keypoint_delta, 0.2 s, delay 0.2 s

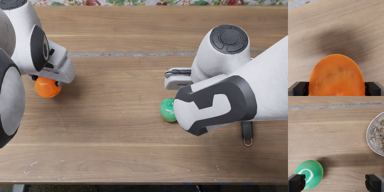R 155 649 431, 0 97 25, 100 0 -1, 78. L -299 700 497, -1 100 -4, 96 0 -29, 69. Camera 796, 0 85 53, 100 0 0

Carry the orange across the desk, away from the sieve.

R443508459517495536513495500 L478516498498500510507501510
